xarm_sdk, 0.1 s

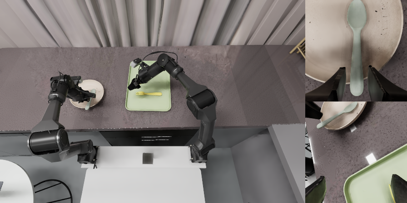R 313 51 123, -9 72 -68, 79 -36 -49, 79. L 243 311 75, 19 -4 -98, -3 -100 3, 27. Camera -187 -39 829, 49 -1 -87, -1 -100 1
right.set_servo_cartesian([312.8, 51.1, 123.1, -144.6, -32.9, 44.3])
right.set_gripper_position(674)
left.set_servo_cartesian([243.0, 311.4, 75.4, 178.1, -11.3, -1.3])
left.set_gripper_position(229)

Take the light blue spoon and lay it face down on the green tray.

right.set_servo_cartesian([312.7, 51.1, 123.0, -144.6, -32.9, 44.2])
right.set_gripper_position(680)
left.set_servo_cartesian([249.4, 311.9, 65.2, 178.1, -12.2, -0.7])
left.set_gripper_position(239)
